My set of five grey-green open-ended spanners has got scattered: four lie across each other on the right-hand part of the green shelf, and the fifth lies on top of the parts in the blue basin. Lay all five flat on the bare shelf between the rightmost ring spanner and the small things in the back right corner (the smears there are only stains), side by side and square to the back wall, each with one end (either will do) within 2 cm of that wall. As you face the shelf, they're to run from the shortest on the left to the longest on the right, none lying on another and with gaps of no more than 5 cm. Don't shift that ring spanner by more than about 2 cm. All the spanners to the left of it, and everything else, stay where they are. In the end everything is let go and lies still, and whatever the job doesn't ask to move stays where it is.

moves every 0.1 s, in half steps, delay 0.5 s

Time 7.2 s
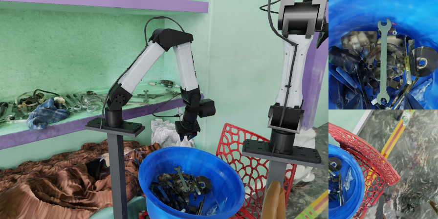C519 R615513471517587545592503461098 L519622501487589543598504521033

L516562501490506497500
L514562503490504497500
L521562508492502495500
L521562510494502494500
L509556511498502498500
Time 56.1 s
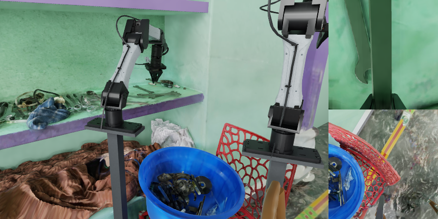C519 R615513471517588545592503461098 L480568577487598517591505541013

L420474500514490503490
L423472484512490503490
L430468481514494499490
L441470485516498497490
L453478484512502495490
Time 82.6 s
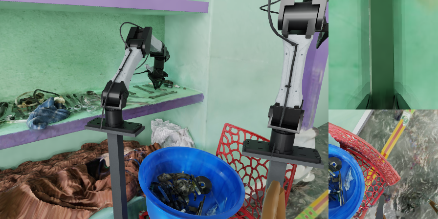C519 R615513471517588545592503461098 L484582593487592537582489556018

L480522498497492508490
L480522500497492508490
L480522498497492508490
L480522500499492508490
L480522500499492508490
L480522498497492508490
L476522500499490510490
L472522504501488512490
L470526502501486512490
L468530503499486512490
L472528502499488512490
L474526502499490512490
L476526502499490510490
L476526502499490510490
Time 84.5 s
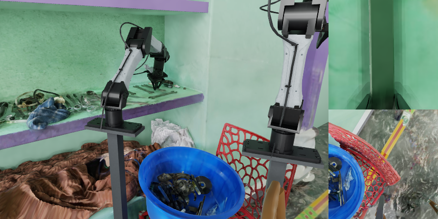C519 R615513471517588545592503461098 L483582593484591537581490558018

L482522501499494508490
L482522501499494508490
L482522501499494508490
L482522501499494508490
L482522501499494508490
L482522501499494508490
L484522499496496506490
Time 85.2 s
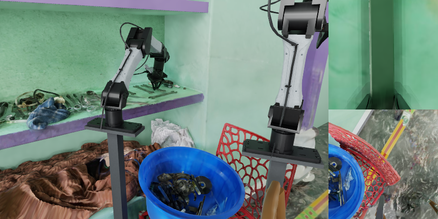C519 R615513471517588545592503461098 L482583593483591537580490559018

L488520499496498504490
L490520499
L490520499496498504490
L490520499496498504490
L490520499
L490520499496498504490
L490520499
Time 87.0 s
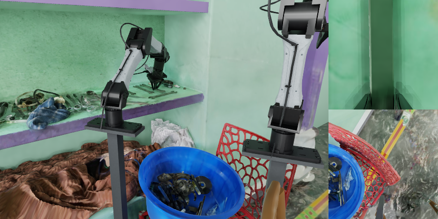C519 R615513471517588545592503461098 L481582594480590539579491560026

L501426508506500496500
L506408506506506494500
L521392506509512489500
L530406498505528488500
L535416489503544486500
L537410485503554486500
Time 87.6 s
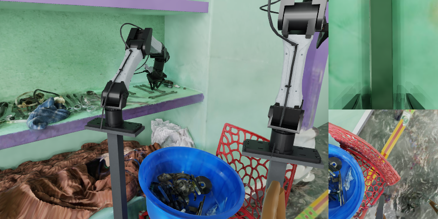C519 R615513471517588545592503461098 L480582594479590537579493561033

L534398479503560486500
L540394479505564488500
L542400473503566488500
L543410466501568490500
L543416464501568490500
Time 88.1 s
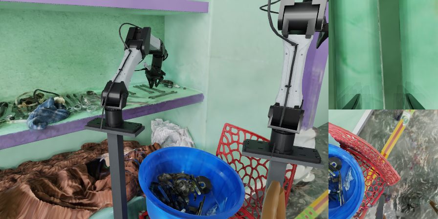C519 R615513471517588545592503461098 L479579591483593532584497554033

L545418462503568490500
L545418462505568490500
L551412464507568489500
L555410466509566489500
L562408469513568489500
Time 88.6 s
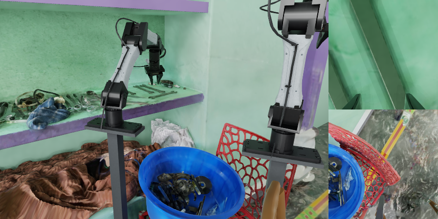C519 R615513471517588545592503461098 L481573587496596529597497524033

L568402475515568489500
L566412471513568491500
L568422473513568491500
L566440471509570491500
L562452469506568494500
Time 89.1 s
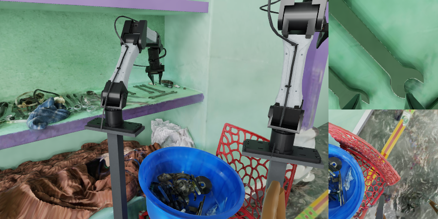C519 R615513471517588545592503461098 L485572581506598521599496489033

L560458471508568493500
L558468469506568496500
L553468466506560496500
L549462466510552495500
L543472466510534495500
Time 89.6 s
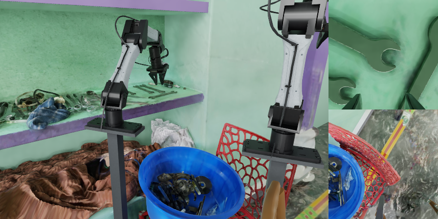C519 R615513471517588545592503461098 L489571576511599513590496456033

L537482461510522495500
L534462471511514493500
L529448484513510493500
L526444496515508491500
L524452498513508491500
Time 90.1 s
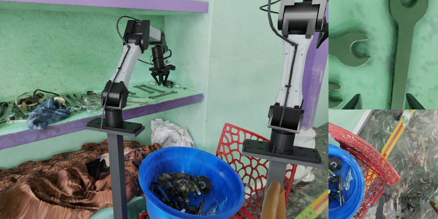C519 R615513471517588545592503461098 L492572571511599507572497431033

L522454496509506491500
L522454498509506491500
L520460498509506491500
L520464498509506491500
L520468496507506491500
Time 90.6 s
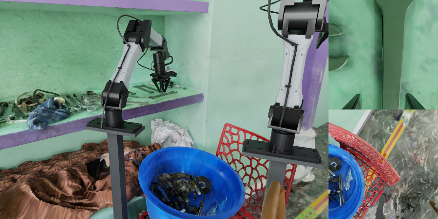C519 R615513471517588545592503461098 L493579567508600505570497428033

L522464496507506491500
L522462498507506491500
L522462498507506491500
L522462498507506491500
L522462498507506491500
L522462498507506491500
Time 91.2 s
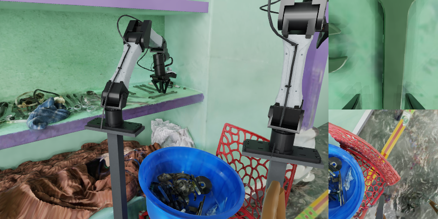C519 R615513471517588545592503461098 L492580567508600505570498428033

L520462498507506491500
L518464499507504491500
L516468499508504493500
L514476497506504494500
L514480497504504494500
L514478497504504494500
L514478497504502496500
L514478497504502496500
L512478499504502496500
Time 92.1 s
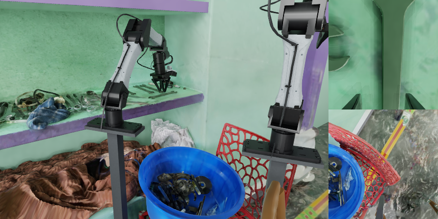C519 R615513471517588545592503461098 L493578567509599506569498428033

L514478499504502496500
L512478499504502496500
L512478499504502496500
L514478499504502496500
L514478499504502496500
L517470491507504489500
L521462484511506485500
L521482480505506488500
L519502484501506490500
L517522485495506492500
L515526483494506494500
L515524489494504496500
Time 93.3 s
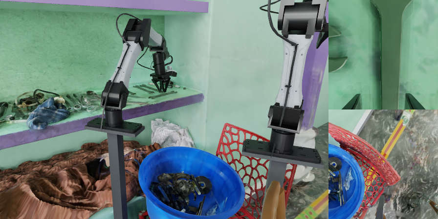C519 R615513471517588545592503461098 L493578567511599507569498427033

L511526491496504498500
L507530491
L505536490494502500500
L503536488492500503500
L503536492494500504500
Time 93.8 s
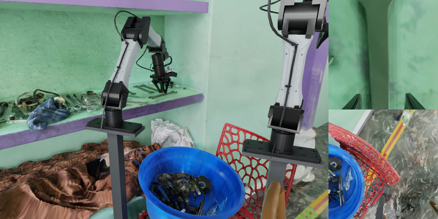C519 R615513471517588545592503461098 L494580565514599508567496426033

L501540492494500504500
L501536490494500504500
L501530490494500504500
L503526490494500502500
L503524492494500502500
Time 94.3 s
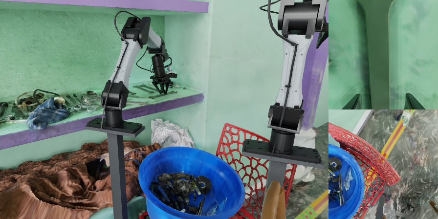C519 R615513471517588545592503461098 L494581565515599509567497426033

L503526490494500502500
L503524492494500502500
L503524492494500502500
L503524492494500502500
L503524492494500502500
L503524492494500502500
L503524492
L503524492
L501524492
L503522492
L503524492494500502466
L503522492494500502466
L505522490494500500485
L505522490494500500485
L505522490494500500485
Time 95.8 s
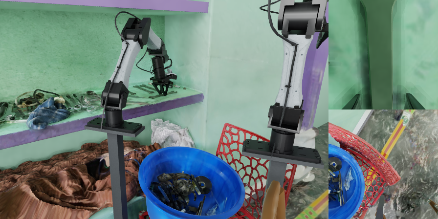C519 R615513471517588545592503461098 L494583565514599509567497426033

L508476499500500498490
L513430509508500495490
L513398511510500495490
L513372517513500493490
L514394521513500493490
L514422519510500495490
L511448511508500495490
L511466511508500495490
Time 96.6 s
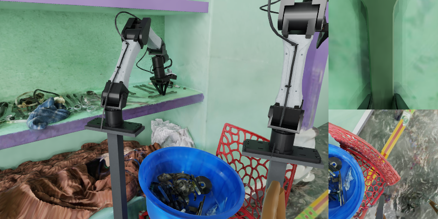C519 R615513471517588545592503461098 L493582564512599506567496426016

L509480507506500496490
L508486505506500496490
L506492504
L506498500504500498490
L506494498
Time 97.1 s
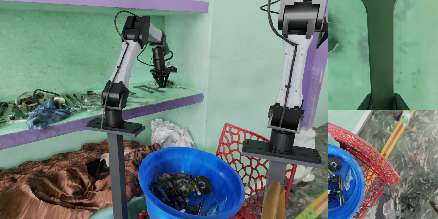C519 R615513471517588545592503461098 L493572564511599505567496426016

L506486502
L506482502
L506484502
L506484504
L506482502
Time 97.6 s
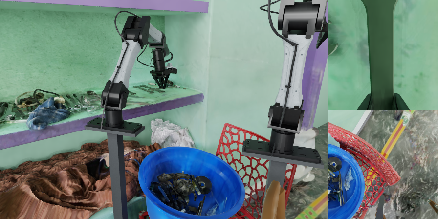C519 R615513471517588545592503461098 L493574564511599505567496426016

L506482502
L506482504
L506482504
L506482502
L506482504
L506482502
L506482504
L503474512506492496490
L500464520508486495490
L489456533509472493490
L477446544511460493490
L468446547509450493490
L454452548508442493490
L447458544506440496490
L447462540506438496490
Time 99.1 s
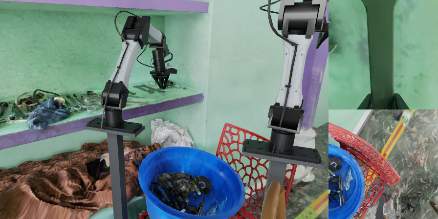C519 R615513471517588545592503461098 L493574564511599505569496428016

L451464542508438495490
L451462546508438495490
L452462550509438493490
L448464550511438493490
L448466550512438495490
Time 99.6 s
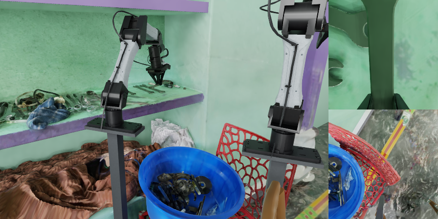C519 R615513471517588545592503461098 L487570569511599510587496451016

L448466554514438495490
L448468554514438495490
L446470550514438495490
L442470549514438497490
L441472545514436497490
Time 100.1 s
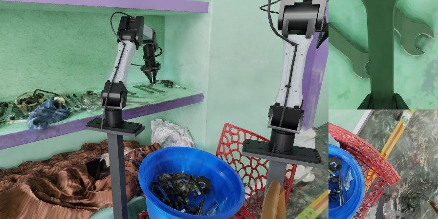C519 R615513471517588545592503461098 L479569574507599512599494485016

L439472545514436497490
L439474543514436497490
L441476541514442497490
L445476538512448499490
L448496532508464497490
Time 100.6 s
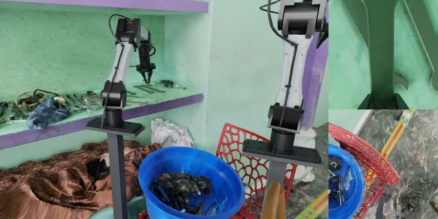C519 R615513471517588545592503461098 L470570580503599516598494520016

L454512526506480496490
L457520517504490496490
L467516513502494496490
L474516504
L482516505500498500490
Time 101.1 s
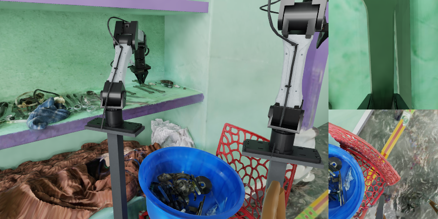C519 R615513471517588545592503461098 L462572584498598517586493551016

L484514505
L484510505
L482508503
L482500503
L482500503502498502490
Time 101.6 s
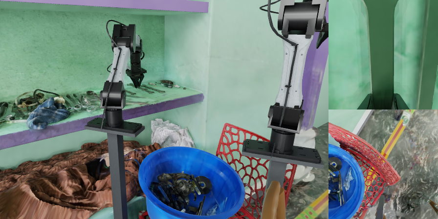C519 R615513471517588545592503461098 L456578586497599517582492557016

L480502506504496504490
L480506506504496504490
L482504499
L482502499
L482504499
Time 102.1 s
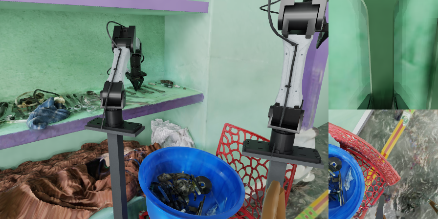C519 R615513471517588545592503461098 L456582586497599516582493557016

L482502499
L482502499
L482504499
L482504499
L482504499
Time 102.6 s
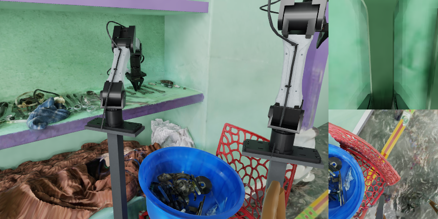C519 R615513471517588545592503461098 L456583587497598518582492557016

L482502499
L482502499
L482504499
L482502499
L482504499
L482504499500496502519
L482502499500496502519
L482502497500496502515
L477506492496496504500
L477506492496496504500
L477506492496496504500
L478466498500496506500
L478426506506496506500
L499398508513498507500
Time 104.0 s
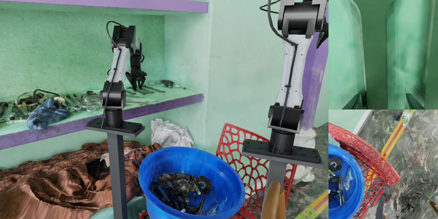C519 R615513471517588545592503461098 L456583588498598519582490557033

L524378518525500506500
L547388510529500512500
L573388506533500517500
L574398502533498517500
L570416498532496520540
L560432497532492520540
L560436495532490522540
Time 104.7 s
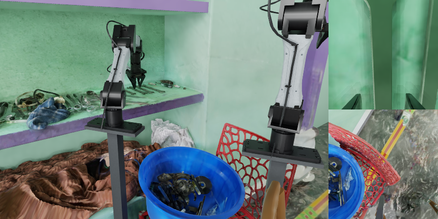C519 R615513471517588545592503461098 L457578587495598518582494557034

L538434495525490516525
L539426489529492516513
L543418485533492515500
L548414478535490517500
L547410458538492519500
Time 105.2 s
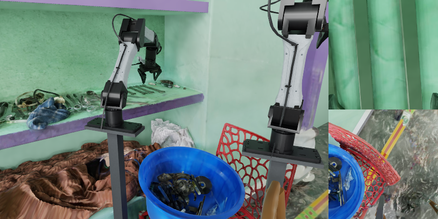C519 R615513471517588545592503461098 L475570586486593533585495553079

L531410441538492519500
L509412439535492517500
L489408439537492517500
L477412434538492519500
L470416424536492519500
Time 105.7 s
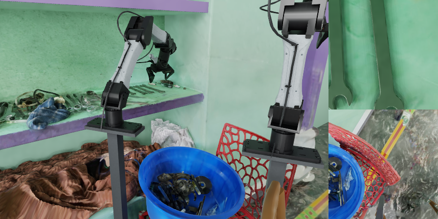C519 R615513471517588545592503461098 L488567582475586544586498552097

L476426450529492514500
L480428449531494514500
L483428443533494513500
L486426423535496517500
L490428449531494510500
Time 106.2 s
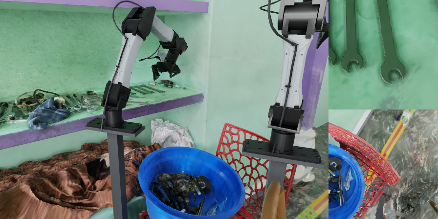C519 R615513471517588545592503461098 L492561567466574557586501550097

L486430449531494512500
L484436447529494514500
L485440441527494514500
L490436451527494510500
L489438463527494506500
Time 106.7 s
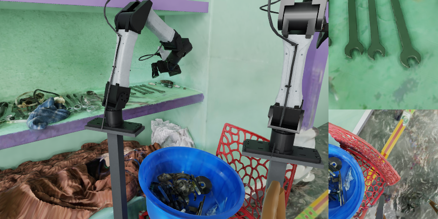C519 R615513471517588545592503461098 L492555554459562567587504549097

L490444473524494502500
L485458489518494501500
L482470499514492499500
L480476506510494499500
L483482509508494497500
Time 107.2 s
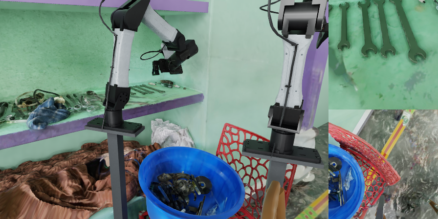C519 R615513471517588545592503461098 L492551544454551573587508549097

L483486509506494500500
L479490512504492500500
L479492514504492500500
L483492511504494500500
L487488509504496500500
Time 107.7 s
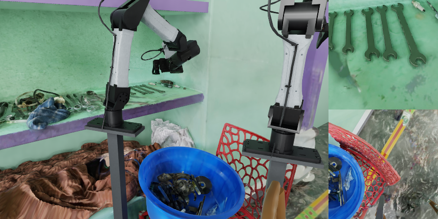C519 R615513471517588545592503461098 L493549542453546575586507550097

L488486505
L488486505
L488486505
L488486505
L488486505
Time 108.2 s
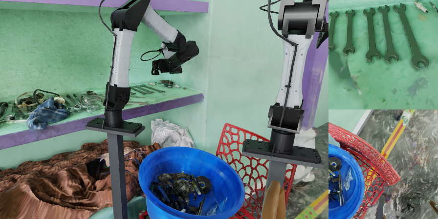C519 R615513471517588545592503461098 L492550543452546574585506552097

L488486505
L490486505
L492486503
L494486502
L496488502
L496486502
L496486502
L496486502
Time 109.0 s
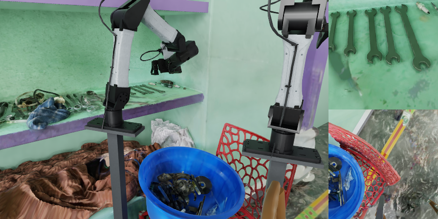C519 R615513471517588545592503461098 L491550543451546574585506552097

L496488502
L498486502
L498486500
L498486502
L498486502
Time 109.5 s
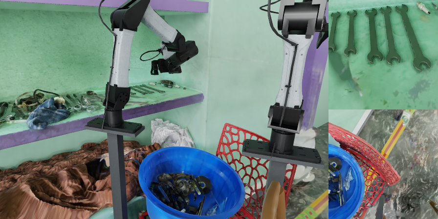C519 R615513471517588545592503461098 L491550543451546574585506553097

L498486500
L498488500
L498486502
L498488502
L498486500
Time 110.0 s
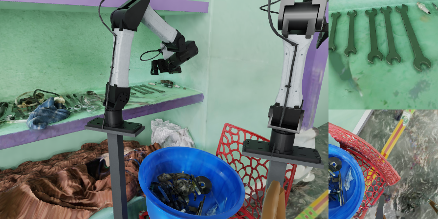C519 R615513471517588545592503461098 L490550543451546574585507553097

L498486500
L498488500
L498486502
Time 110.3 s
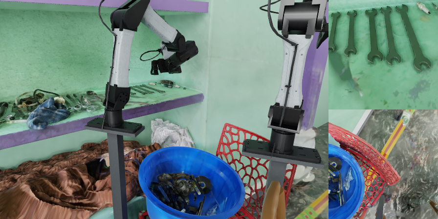C519 R615513471517588545592503461098 L490550543451546574585507553097

L498486502
L498486500
done
